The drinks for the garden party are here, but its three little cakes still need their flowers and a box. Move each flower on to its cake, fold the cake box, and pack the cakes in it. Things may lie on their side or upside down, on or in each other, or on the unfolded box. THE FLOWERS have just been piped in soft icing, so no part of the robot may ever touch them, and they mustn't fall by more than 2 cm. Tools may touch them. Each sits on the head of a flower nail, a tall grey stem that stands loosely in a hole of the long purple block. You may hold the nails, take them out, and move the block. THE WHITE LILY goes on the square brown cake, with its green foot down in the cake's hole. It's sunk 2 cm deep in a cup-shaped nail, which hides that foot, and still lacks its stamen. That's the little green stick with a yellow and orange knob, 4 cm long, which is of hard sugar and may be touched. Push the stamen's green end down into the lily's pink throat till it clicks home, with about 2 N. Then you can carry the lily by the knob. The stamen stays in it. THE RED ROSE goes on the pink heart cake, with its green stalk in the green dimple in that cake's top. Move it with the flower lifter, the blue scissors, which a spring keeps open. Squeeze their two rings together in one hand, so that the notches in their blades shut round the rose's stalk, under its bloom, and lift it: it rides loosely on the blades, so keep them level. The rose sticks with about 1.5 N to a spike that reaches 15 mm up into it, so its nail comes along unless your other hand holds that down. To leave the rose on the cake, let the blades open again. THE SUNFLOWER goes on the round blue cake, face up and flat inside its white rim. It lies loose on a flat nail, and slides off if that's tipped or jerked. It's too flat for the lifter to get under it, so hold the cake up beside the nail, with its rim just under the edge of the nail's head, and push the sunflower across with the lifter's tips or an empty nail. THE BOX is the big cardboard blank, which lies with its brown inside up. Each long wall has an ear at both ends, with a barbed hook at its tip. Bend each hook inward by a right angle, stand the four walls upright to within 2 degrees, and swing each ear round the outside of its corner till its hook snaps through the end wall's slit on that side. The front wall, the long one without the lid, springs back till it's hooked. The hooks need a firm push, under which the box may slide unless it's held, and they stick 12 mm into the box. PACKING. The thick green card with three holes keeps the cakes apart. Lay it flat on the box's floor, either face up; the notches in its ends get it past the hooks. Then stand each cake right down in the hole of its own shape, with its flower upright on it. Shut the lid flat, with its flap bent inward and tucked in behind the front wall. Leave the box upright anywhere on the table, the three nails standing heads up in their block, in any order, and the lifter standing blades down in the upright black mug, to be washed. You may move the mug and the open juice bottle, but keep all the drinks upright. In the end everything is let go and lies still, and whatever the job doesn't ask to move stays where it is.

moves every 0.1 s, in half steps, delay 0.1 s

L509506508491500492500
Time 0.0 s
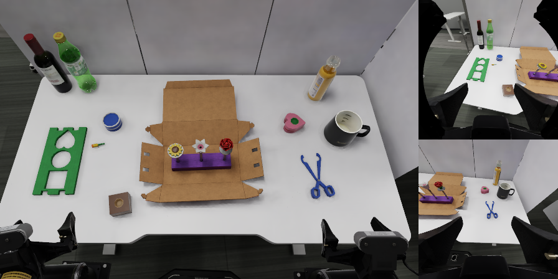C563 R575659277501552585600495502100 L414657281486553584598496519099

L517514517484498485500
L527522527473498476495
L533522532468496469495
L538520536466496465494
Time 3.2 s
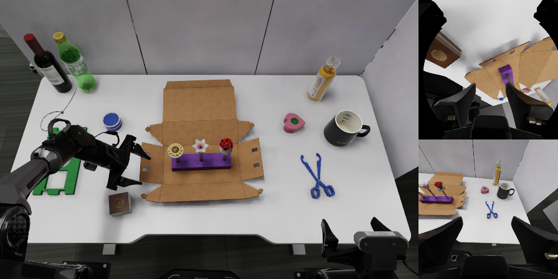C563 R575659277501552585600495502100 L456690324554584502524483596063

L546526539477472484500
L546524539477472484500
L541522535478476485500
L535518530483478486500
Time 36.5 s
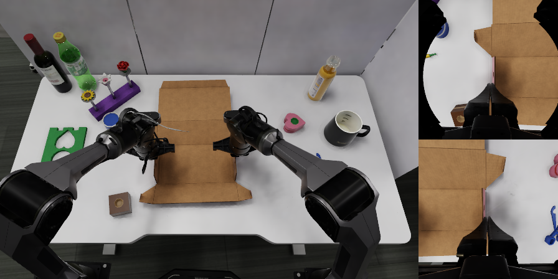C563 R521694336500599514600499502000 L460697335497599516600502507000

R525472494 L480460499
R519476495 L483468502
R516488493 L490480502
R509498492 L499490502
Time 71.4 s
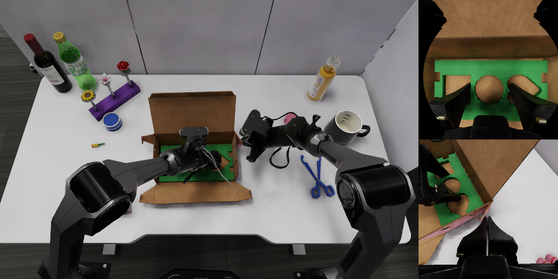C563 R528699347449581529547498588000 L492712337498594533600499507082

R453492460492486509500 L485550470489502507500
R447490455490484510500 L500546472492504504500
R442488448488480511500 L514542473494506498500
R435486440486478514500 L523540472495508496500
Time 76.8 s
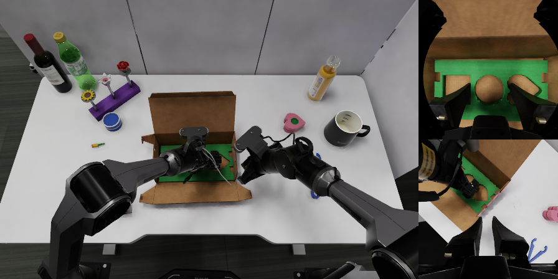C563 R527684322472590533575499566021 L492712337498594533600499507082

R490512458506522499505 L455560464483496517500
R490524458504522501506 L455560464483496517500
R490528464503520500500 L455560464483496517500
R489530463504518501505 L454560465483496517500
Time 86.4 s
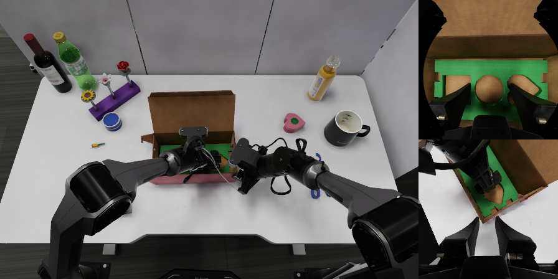C563 R522696322458588521547502588032 L492712337498594534600499508082

R463468508509494508500 L548534466496512489500
R463468508509494508500 L548534466496512489500
R463468508509494508500 L548534466496512489500
R463468508509494508500 L548534466498512490500
R463468508509494508500 L548534466498512490500
R472472513511498506500 L526542464494508495500
R482476516512500504500 L506548464490506502500
R490482515510500503500 L484554462488502508500
R497488513509502502500 L467558461484500513500
R497488513509502502500 L467560461484500513500
R502492510506502502500 L462560462485498516500
R508494506503500500500 L452560461482496519500
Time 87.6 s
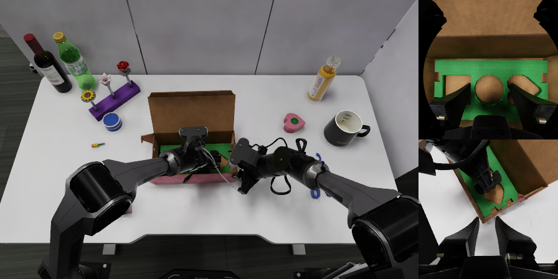C563 R522696322457588521547502588032 L492712337498594534600499508082

R514488501 L452560461482496519500
R518482497 L454560461483498517500
R521480493 L456560462483498517500
R522482492 L456560462483498517500
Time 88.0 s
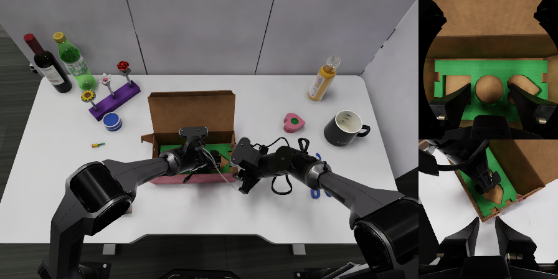C563 R523694322456587522547502588032 L492712337498594534600499508082

R520488491 L454560461483498517500
R522492489 L456560462483498517500
R521494486 L456560462483498517500
R521494483 L456560462483498517500
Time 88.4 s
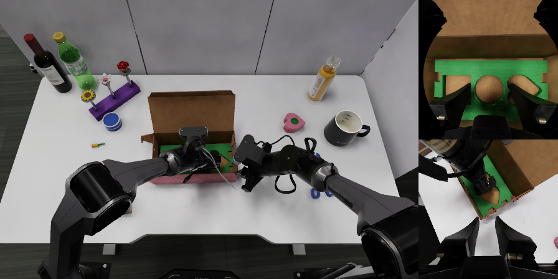C563 R524691322456586524548500588032 L492712337498594534600499508082

R518500484 L456560462483498517500
R515504484495500496500 L456560462483498517500
R513508487495502496500 L456560462483498517500
R513508487 L456560462483498517500
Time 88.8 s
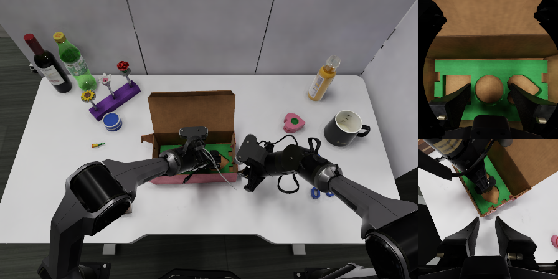C563 R525690322456587524547500588032 L492712337498594534600499508082

R512506489 L456560462483498517500
R512506489 L456560462483498517500
R510506488 L456560462483498517500
R510508488 L456560462483498517500
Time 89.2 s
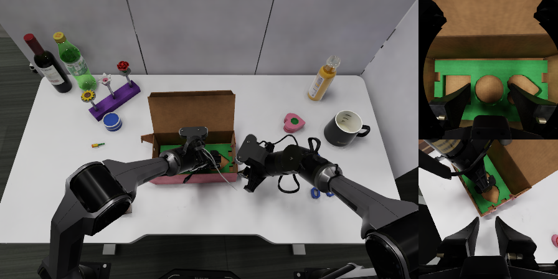C563 R525690322456587524548500588032 L492712337498594534600499508082

R510508488 L456560462483498517500
R510508488 L456560462483498517500
R510508488 L456560462483498517500
R510508488 L456560462483498517500
R509506492 L456560462483498517500
R505502497 L456560462483498517500
L456560462483498517500
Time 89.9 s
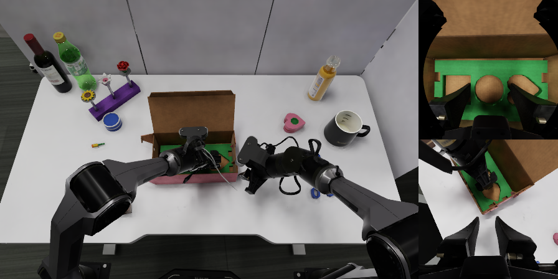C563 R526691321457587523548500588032 L492712337498594534600499508082

L456560462483498517500
L456560462483498517500
L467544471488498511500
L477530481492498507500
L488516490497500503500
L494504498501500498500
L492508494500500500514
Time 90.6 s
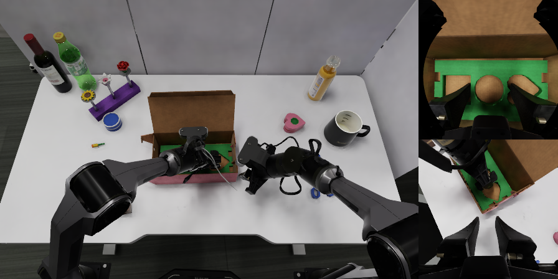C563 R526691320457588523548501588032 L492712337498594534600499508082

L492510494500500500513
L489510494499498502508
L483512492
L483512492
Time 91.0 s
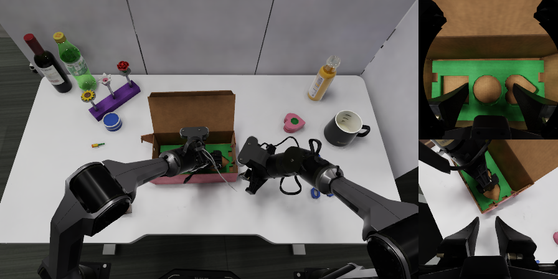C563 R526691320457588523548501588032 L493712337500594535600498507094

L483512492
L483512492
L483512492
L485510493
L485510493
L485510493
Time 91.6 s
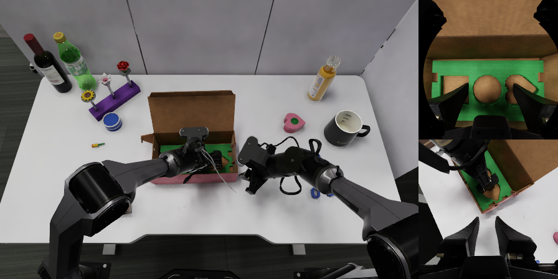C563 R526691320457588523548501588032 L493712337500594535600497507094

L487510494
R498490506498512499500 L487510494
R494482513496524499500 L488510493
R491470521494536498500 L488510493
R486462527494542498500 L488510493
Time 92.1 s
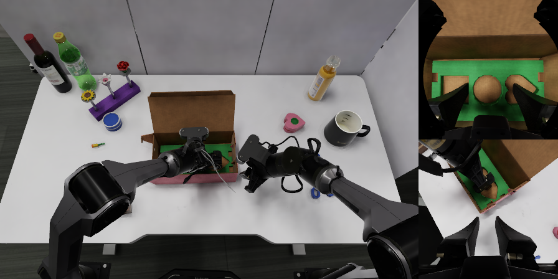C563 R527689322461589525557502582032 L493712337501594535600497506094

R486462527494546498500 L487494487
R486464527493548499500 L487480484
R486472527493546499500 L484454472497500503495
R487480526493542499500 L486428466499502502495
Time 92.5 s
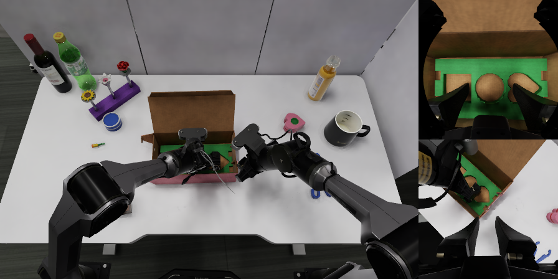C563 R525683326470590530577504564032 L491711335498594534600500508093

R489492520494534498500 L494422469
R489500517493530497500 L483426463500508500489
R486504517493530497500 L471432456498510499494
R485506519494530498500 L462432452498512499494
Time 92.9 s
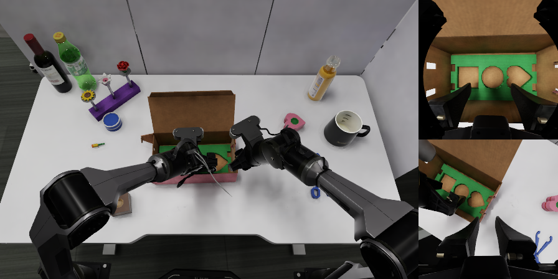C563 R524682329478592532588505548032 L487700329499594533600500506082

R487512520494532498495 L456434449500514500488
R487516520494530498495 L453438447500516500494
R487518520494530498500 L451442446500516500490
R485522522494532498500 L446452446498516499488
